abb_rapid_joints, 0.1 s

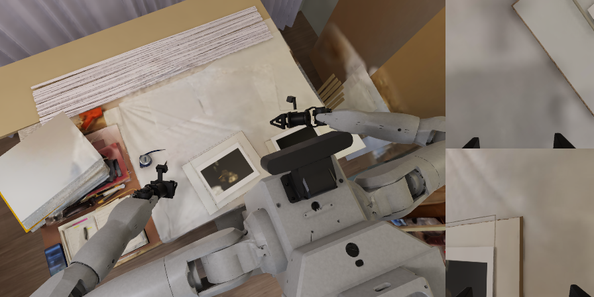R joints -13 -77 52 123 -111 -16 -7, 402 -189 132, 40 68 -61, 14 -71 -69, 53. L joints 7 97 -57 -124 81 21 1, 306 353 81, 23 -39 -89, -47 -85 25, 41. Camera 94 198 1228, 24 -10 -97, -36 -93 1
T_ROB_R: MoveAbsJ [-12.7,-77.2,52.3,123.0,-111.3,-16.1,-6.8], vmax, fine, tool0;
T_ROB_R: g_MoveTo 53.0;
T_ROB_L: MoveAbsJ [7.0,96.7,-57.2,-124.0,81.4,21.4,1.1], vmax, fine, tool0;
T_ROB_L: g_MoveTo 40.6;

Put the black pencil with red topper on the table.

T_ROB_R: MoveAbsJ [-12.7,-77.1,52.3,123.2,-111.6,-16.2,-6.6], vmax, fine, tool0;
T_ROB_R: g_MoveTo 53.9;
T_ROB_L: MoveAbsJ [7.1,97.8,-56.1,-122.5,72.2,22.3,3.4], vmax, fine, tool0;
T_ROB_L: g_MoveTo 36.6;
